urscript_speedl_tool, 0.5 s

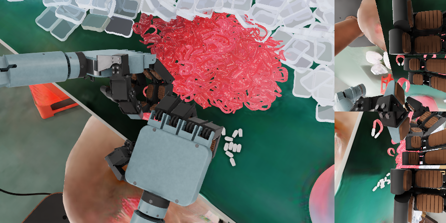R 17 674 214, 18 92 35, -67 38 -64, 6, tips -70 -82 98, -69 -100 104, -44 -102 97, -14 -82 62, 5 -92 53. L -28 689 237, 13 51 -85, 56 67 49, 17, tips -68 82 99, -72 115 108, -44 112 100, -12 82 61, 8 92 52. Camera 756, 1 94 33, 100 -1 0

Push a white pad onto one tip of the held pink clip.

speedl(in_tool([-0.007, 0.001, 0.000, 0.00, 0.00, 0.00]), a=5) # right
rq_move(247) # right
set_thumb([0.000, 0.000, 0.000]) # right
set_index([0.000, 0.000, 0.000]) # right
set_middle([0.000, 0.000, 0.000]) # right
set_ring([0.000, 0.000, 0.000]) # right
set_little([0.000, 0.000, 0.000]) # right
speedl(in_tool([0.000, 0.000, 0.000, 0.00, 0.00, 0.00]), a=5) # left
rq_move(230) # left
set_thumb([0.000, 0.000, 0.000]) # left
set_index([0.000, 0.000, 0.000]) # left
set_middle([0.000, 0.000, 0.000]) # left
set_ring([0.000, 0.000, 0.000]) # left
set_little([0.000, 0.000, 0.000]) # left
